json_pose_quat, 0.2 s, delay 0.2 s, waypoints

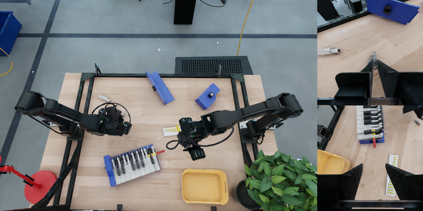R -83 -99 139, -14 46 -88, 96 28 -1, 54. L 83 221 44, 63 -32 -71, -48 -87 -4, 9. Camera -293 -2 1013, 42 2 -91, 1 -100 -2
{"right": {"position": [-0.083, -0.099, 0.139], "rotation": [0.202, -0.581, -0.775, -0.146], "gripper": 0.054}, "left": {"position": [0.083, 0.221, 0.044], "rotation": [0.080, 0.893, -0.237, 0.373], "gripper": 0.009}}

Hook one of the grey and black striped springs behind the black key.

{"right": {"position": [-0.084, -0.099, 0.139], "rotation": [0.204, -0.580, -0.776, -0.144], "gripper": 0.055}, "left": {"position": [0.084, 0.222, 0.086], "rotation": [0.084, 0.894, -0.237, 0.371], "gripper": 0.000}}
